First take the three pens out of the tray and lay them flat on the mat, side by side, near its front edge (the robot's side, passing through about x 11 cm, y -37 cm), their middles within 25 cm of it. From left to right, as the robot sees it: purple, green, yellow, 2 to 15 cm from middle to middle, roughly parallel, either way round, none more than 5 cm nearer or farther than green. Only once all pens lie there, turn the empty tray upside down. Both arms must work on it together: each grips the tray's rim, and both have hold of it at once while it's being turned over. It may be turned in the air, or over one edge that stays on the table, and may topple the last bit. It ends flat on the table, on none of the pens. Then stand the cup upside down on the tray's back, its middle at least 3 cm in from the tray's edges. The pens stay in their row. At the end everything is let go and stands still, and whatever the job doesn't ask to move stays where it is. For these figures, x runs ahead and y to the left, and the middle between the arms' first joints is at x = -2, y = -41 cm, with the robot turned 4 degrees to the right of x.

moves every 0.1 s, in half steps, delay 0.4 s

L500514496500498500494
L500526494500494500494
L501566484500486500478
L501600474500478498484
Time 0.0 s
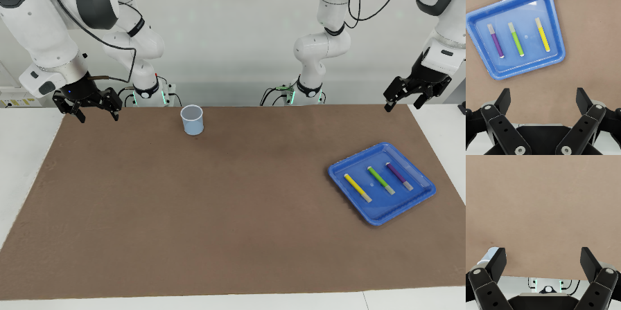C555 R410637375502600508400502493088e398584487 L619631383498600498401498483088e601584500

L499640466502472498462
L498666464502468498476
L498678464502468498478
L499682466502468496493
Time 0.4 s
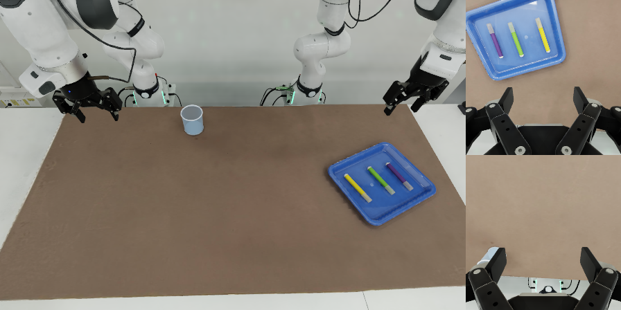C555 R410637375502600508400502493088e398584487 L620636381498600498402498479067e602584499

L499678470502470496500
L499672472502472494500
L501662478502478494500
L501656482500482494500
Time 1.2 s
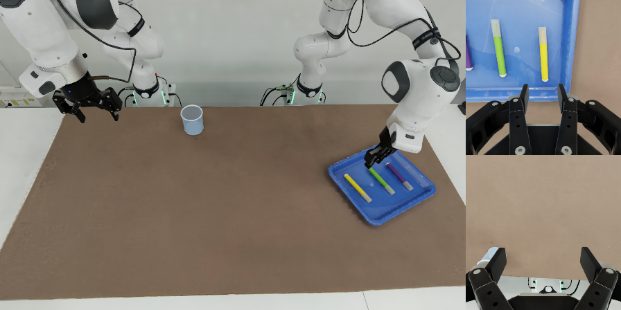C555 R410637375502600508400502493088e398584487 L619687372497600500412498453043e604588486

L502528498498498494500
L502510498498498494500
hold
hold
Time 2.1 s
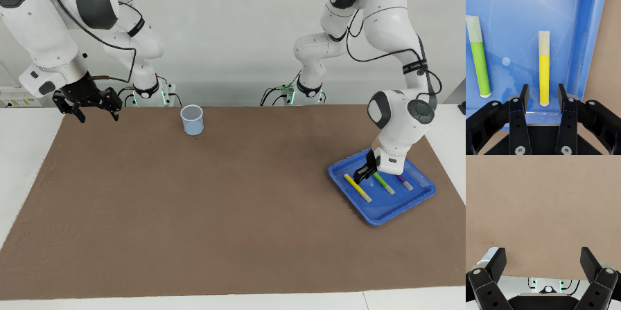C555 R410637375502600508400502493088e398584487 L619705371499600501413499450043e606592479

L502556500
L502552498
L502540498
L502530498
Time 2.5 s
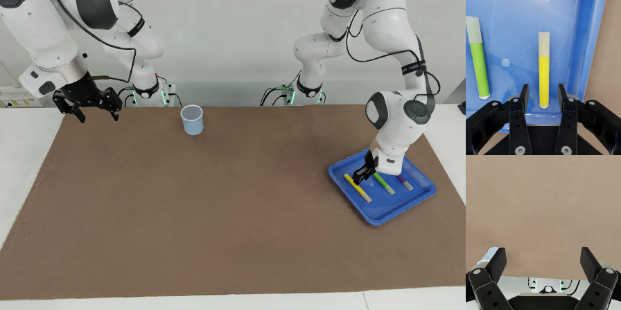C555 R410637375502600508400502493088e398584487 L619707371500600500413500450043e606592478

L502524498
L504522500
L504520500
L504518500
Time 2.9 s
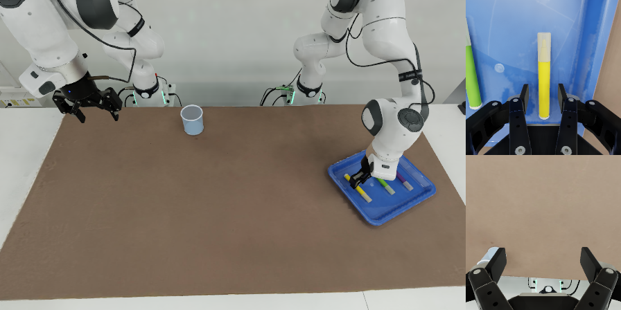C555 R410637375502600508400502493088e398584487 L619714371500600501413500450043e606594476

L504512500500500500460
L504508500500500500460
L504506498498500500460
L504506498498500500475
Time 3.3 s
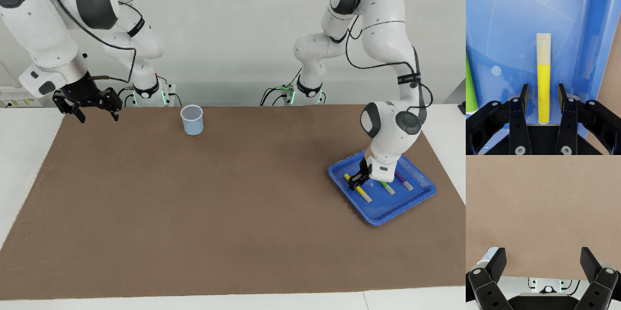C555 R410637375502600508400502493088e398584487 L619716371500600500413500450043e607594475

L504506500500500500485
L504506500500500500485
L504506500500500500485
L504506500
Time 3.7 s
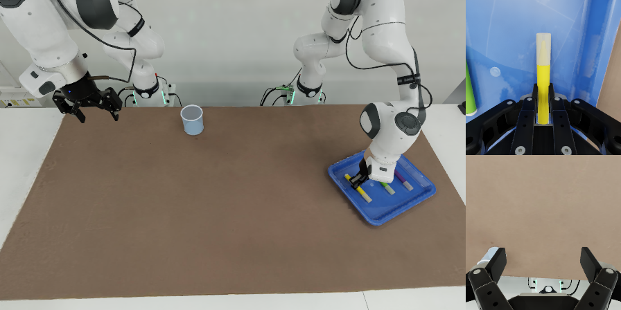C555 R410637375502600508400502493088e398584487 L619717370500600500413500450016e607594474

L504506500
L504506500
L504506500
L504492500
L504480500
L504448500
L504416500
L502404502
L500404506
L500428510
L498454510
L498474510
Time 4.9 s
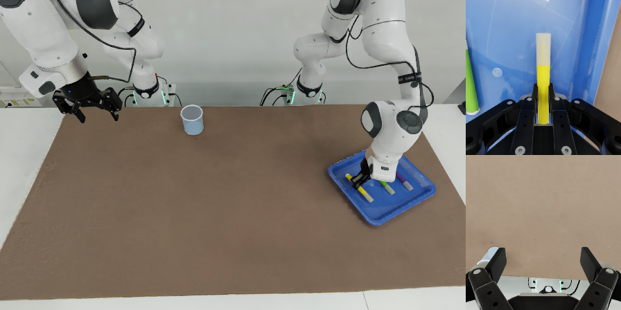C555 R410637375502600508400502493088e398584487 L619712369500600500413500450016e606594476

L498482510
L498482508
L498482508
L498482508
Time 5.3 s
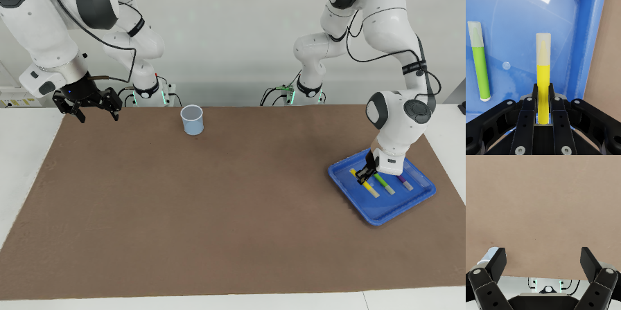C555 R410637375502600508400502493088e398584487 L620705369501600499413500450016e606592479

L498482508
L498482508
L498482506
L498484504
L498488502
L496494502
L496498502
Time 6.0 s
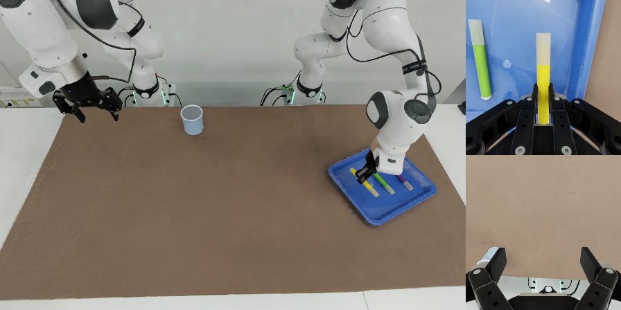C555 R410637375502600508400502493088e398584487 L620704370501600500413501450016e606592479

L496500502
L496502502
L496502500
L496502500
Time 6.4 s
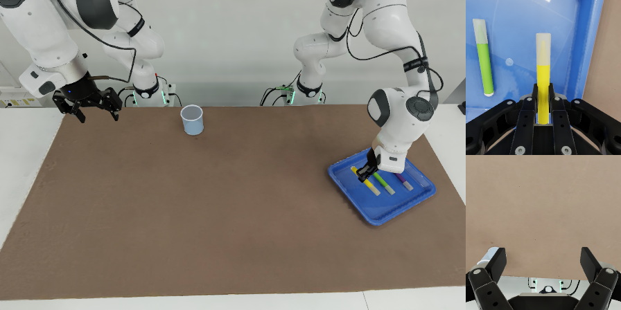C555 R410637375502600508400502493088e398584487 L620703370501600500413501450016e605591480

L496502500
L496502500
L496502500
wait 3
L490500510
L481500517
L452496540500506500490
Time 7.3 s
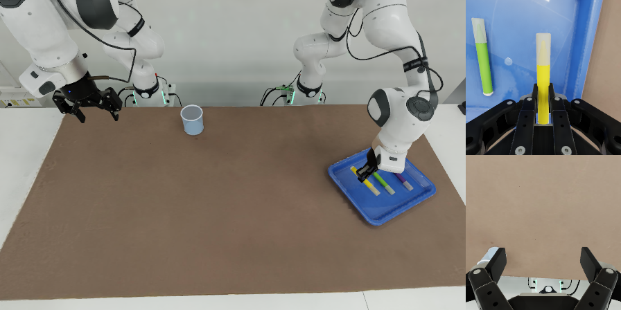C555 R410637375502600508400502493088e398584487 L619703370500600500414500450016e605591480

L423494563500510498490
L388490589500512498490
L369484608498514498490
L361484620496512498490
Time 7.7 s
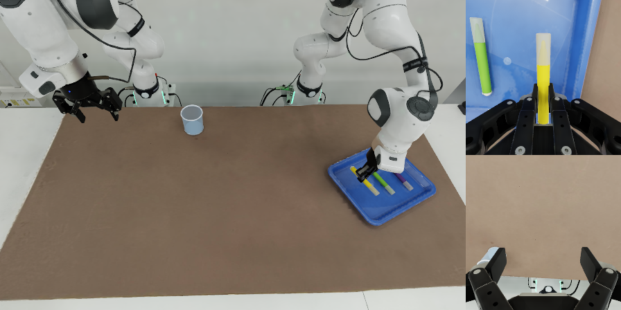C555 R410637375502600508400502493088e398584487 L618703371499600500413500450016e605590481

L362484624494512498490
L366488624494510498490
L371490622494510496490
L371494620494510496490
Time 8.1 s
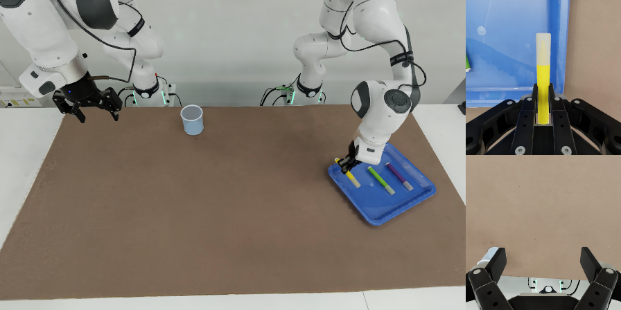C555 R410637375502600508400502493088e398584487 L600702382499600503409500459016e601587490

L371496616492510496490
L371498614492510498490
L373498615492510498490
L375500613492510498490
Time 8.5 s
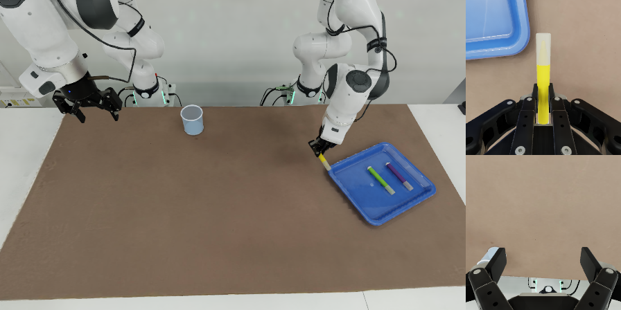C555 R410637375502600508400502493088e398584487 L579700399498600503406500467016e595584504

L377502611492510496490
L377506609492510496490
L375508607492510498490
L375512607492510498490
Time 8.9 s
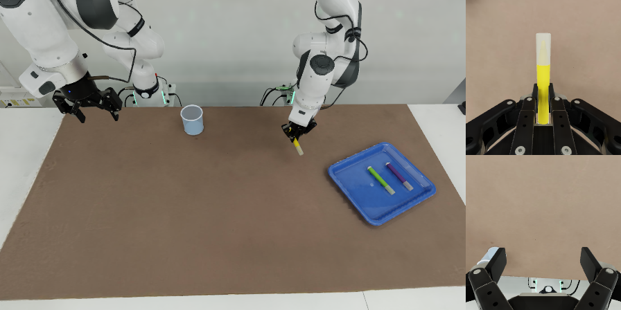C555 R410637375502600508400502493088e398584487 L558700416498600503403499475016e593583516

L375512605492510498490
L384524597492508498490
L392534589492508500490
L419558565494504500490
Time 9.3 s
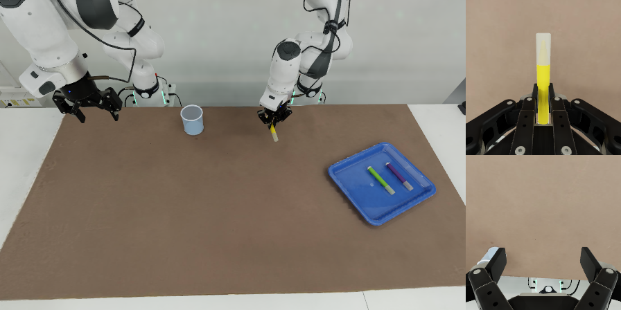C555 R410637375502600508400502493088e398584487 L537700432499600503401500483016e591583523

L442580546
L465584522
L480582509
L488562499
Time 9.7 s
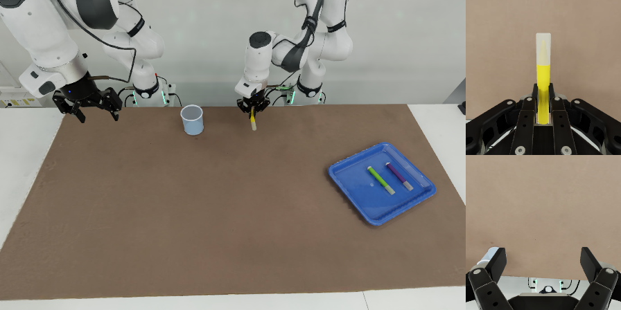C555 R410637375502600508400502493088e398584487 L521703447500600501400500491016e590583525

L492544494
L492528492
L494518490494498498490
L494512492494500498527
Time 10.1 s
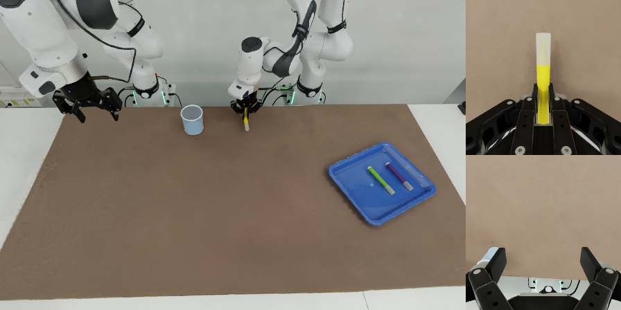C555 R410637375502600508400502493088e398584487 L517713451499600502400499490016e588583521

L496512492494498498527
L496512492494498498527
L496512492494498498517
L496512492494498498505
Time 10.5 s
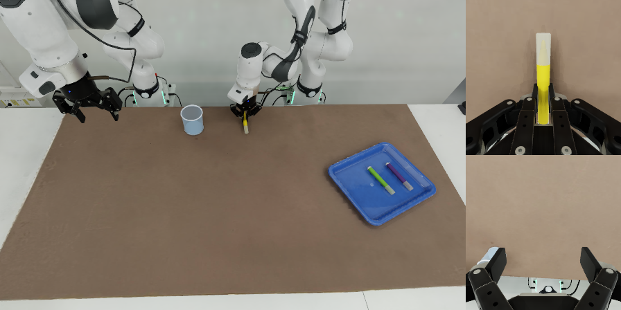C555 R410637375502600508400502493088e398584487 L517715451499600503400499490016e587583518

L496512492494498498500
L496512494494498498500
L496512496
L498510498
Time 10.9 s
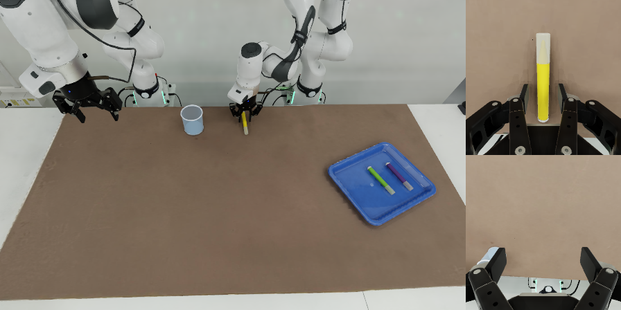C555 R410637375502600508400502493088e398584487 L517715451499600502400499490043e587583518

L500508498
L500506498
L500506498
L500506498
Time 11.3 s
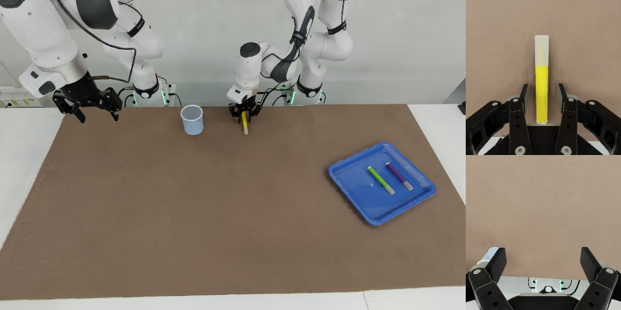C555 R410637375502600508400502493088e398584487 L516716450499600500400499490043e587583517

L500506498
L500504498
hold
hold
hold
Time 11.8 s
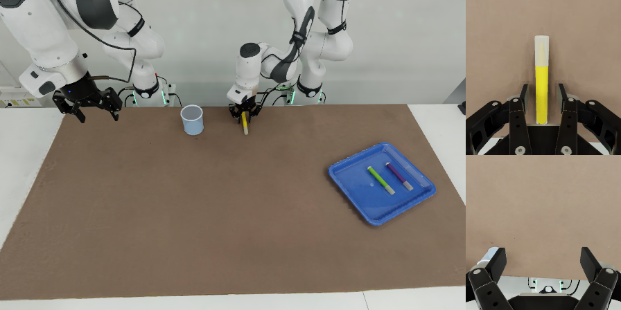C555 R410637375502600508400502493088e398584487 L516716450500600500401500490043e586583517

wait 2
L500490500
L500482500
L500456500
L502428498
L529402485
L557382472500496500500
L596398454500494502500
L625422443500492504500
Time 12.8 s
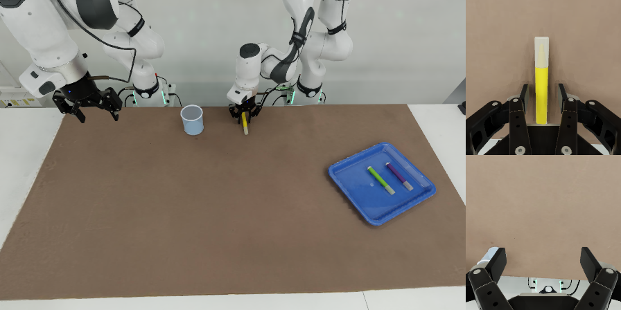C555 R410637375502600508400502493088e398584487 L516715450500600500401500490043e587583518

L641448438502492504500
L651470441502492506500
L651480443502492506500
L651482443502492504500
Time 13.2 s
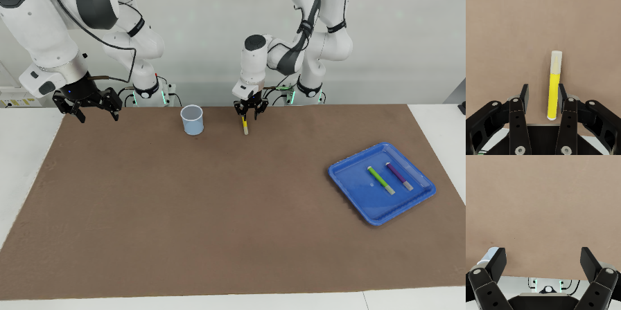C555 R410637375502600508400502493088e398584487 L526703441502600499401502485043e590583524

L649480440500492504500
L647480438500492502500
L647484436500494502500
L643488434500494502500
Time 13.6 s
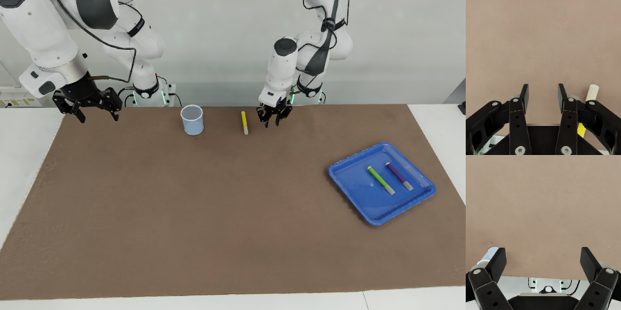C555 R410637375502600508400502493088e398584487 L549701429501600500402501478043e592583527

L639494428500494502500
L636498420502494504500
L634502414502494504500
L634506408504494504500
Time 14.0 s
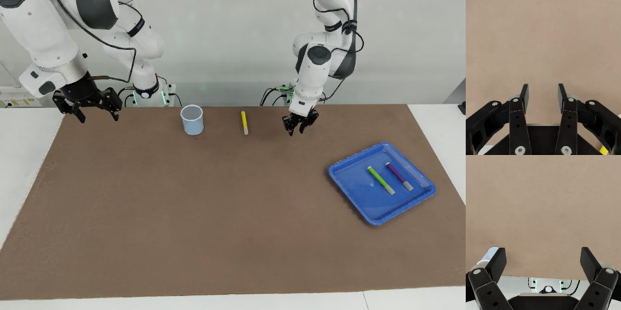C555 R410637375502600508400502493088e398584487 L572700419502600499404501471043e593583524

L636508406504494504500
L636510404504494504500
L638510404502494504500
L638510402502494504500
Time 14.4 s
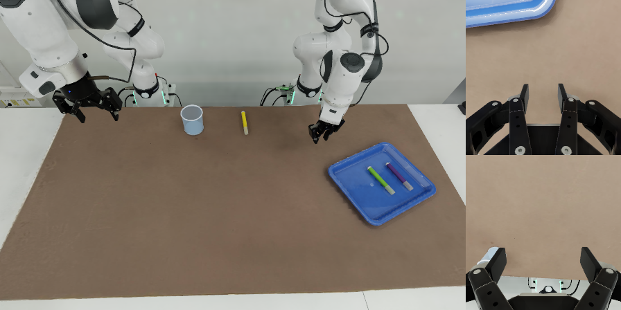C555 R410637375502600508400502493088e398584487 L594700409502600499407501464043e595583517

L640510402502496504500
L642510402502496502500
L630510410502496502500
L618508419502496502500
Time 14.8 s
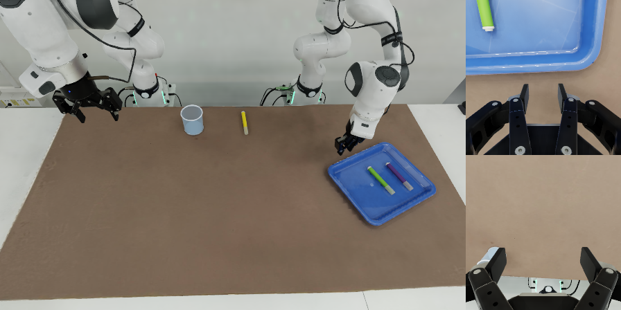C555 R410637375502600508400502493088e398584487 L615702397501600499409501458043e600584503

L587504438
L560498455
L531492471504504502500
L513486485504506502500
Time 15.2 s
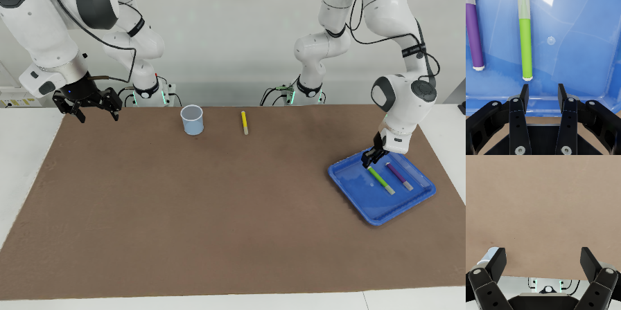C555 R410637375502600508400502493088e398584487 L636705385501600498412500453043e606587490

L504484492504506502500
L502482496502506502500
L502484498502506502500
L502486498502506502500
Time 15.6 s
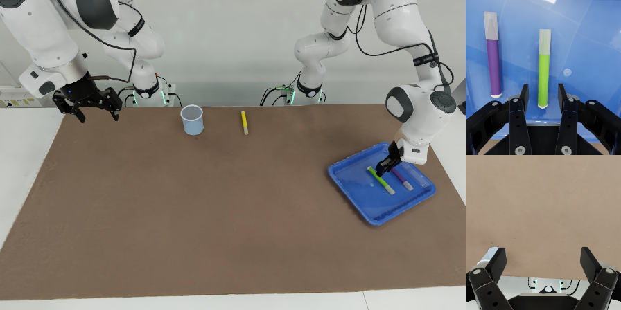C555 R410637375502600508400502493088e398584487 L643707379501600499413500451043e610590483

L502486498502506502500
L502486498502506502500
L502486498502506502500
L502486498502506502500
L502486498
L500490498
L496496498
